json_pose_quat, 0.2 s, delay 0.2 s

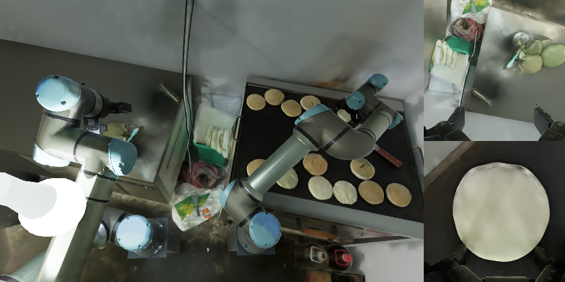R 616 -812 3, 0 0 -100, -83 -56 0, 88. L 375 294 434, 47 1 -88, -2 100 0, 88. Camera -84 -20 1094, 46 -3 -89, -2 -100 2
{"right": {"position": [0.616, -0.812, 0.003], "rotation": [0.000, 0.882, -0.471, 0.002], "gripper": 0.088}, "left": {"position": [0.375, 0.294, 0.434], "rotation": [0.240, -0.010, 0.971, 0.004], "gripper": 0.088}}

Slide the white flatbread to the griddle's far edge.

{"right": {"position": [0.618, -0.815, 0.003], "rotation": [0.000, 0.882, -0.472, 0.002]}}
